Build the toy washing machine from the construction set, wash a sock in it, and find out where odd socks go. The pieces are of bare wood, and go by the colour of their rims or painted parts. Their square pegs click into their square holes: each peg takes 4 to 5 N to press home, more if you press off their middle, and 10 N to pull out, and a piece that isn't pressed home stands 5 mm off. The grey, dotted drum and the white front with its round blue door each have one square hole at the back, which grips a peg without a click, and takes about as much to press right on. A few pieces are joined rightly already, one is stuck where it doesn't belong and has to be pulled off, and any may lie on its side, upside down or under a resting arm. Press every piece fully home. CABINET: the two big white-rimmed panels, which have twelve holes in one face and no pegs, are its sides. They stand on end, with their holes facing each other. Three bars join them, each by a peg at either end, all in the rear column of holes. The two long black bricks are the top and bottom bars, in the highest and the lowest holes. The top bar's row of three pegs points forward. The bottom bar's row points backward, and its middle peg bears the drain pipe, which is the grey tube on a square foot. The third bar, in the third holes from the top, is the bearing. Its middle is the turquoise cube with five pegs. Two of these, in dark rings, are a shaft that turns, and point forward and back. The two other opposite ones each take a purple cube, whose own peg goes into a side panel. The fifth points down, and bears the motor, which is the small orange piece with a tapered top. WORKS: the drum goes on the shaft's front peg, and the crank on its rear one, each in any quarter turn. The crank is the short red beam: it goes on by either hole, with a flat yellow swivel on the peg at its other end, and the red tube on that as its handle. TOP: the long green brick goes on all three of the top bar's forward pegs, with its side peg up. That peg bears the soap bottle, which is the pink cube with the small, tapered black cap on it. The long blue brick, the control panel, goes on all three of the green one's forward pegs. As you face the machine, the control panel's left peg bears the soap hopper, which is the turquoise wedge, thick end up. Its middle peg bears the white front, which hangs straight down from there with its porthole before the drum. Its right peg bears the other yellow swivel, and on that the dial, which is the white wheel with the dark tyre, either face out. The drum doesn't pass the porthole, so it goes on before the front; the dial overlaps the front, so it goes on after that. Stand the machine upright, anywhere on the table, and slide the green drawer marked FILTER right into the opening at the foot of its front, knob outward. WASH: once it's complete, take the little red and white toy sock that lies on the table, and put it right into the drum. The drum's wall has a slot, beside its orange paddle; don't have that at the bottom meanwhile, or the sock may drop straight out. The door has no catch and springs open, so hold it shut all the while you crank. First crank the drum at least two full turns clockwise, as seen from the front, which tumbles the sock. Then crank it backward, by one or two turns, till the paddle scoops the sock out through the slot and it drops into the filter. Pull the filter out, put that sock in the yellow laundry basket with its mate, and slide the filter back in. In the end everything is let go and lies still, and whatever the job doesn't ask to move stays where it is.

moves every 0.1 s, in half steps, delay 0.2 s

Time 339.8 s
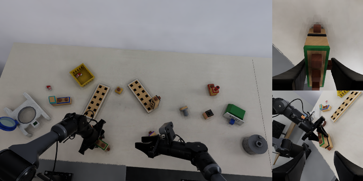C568 R501699276410537522543577548055 L456732281520597486552502585043

L475536471489504511490
L472540468487504513490
L471542467487504513490
L469542466487504513490
L471542467487504513490
L471540467487504513490
L471540467487504513490
L471540467487504513490
L471540467487504513490
L471540467487504513490
L471540467487504513490
L471540467487504513490
L485522481493502507490
L497504497499500501490
L501498501501500499490
L503498503501500499490
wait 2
L500500500500500500519
L501500501500500500519
L501500501500500500516
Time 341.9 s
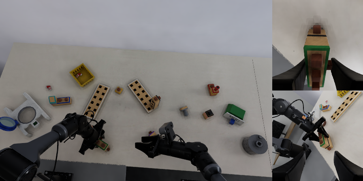C568 R501699276410537522543577548055 L456733281520597485552502585043

hold
hold
hold
hold
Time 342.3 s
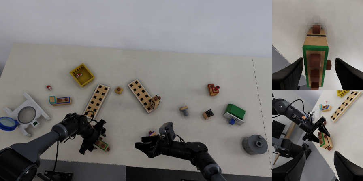C568 R501699276410537522543577548055 L456733281520597486552502585060

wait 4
L491464508500500500496
L481428515
L487396541514508495500
L492384566528516492500
L483418575534540495500
L469454575533562499500
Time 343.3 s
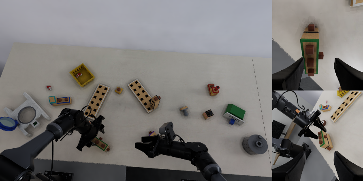C568 R501699276410537522543577548055 L456722285522597489554497584057

L452482571531576506500
L447492571528582509500
L441498568525584512500
L440502567524584513500
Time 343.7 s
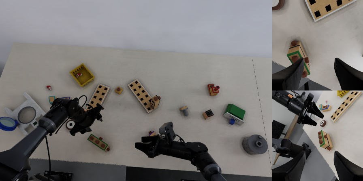C568 R501699276410537522543577548055 L452714299523597500577482561057

L435504563522584514500
L433506563521584516500
L428506561520584517500
L427506560520584517500
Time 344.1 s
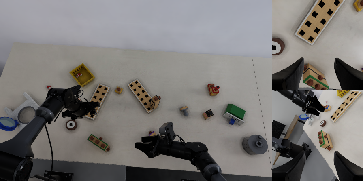C568 R501699276410537522543577548055 L444715310519598504597481518057

L424506557518584519500
L421506557515584519500
L419508554514586520500
L416508551512586521500
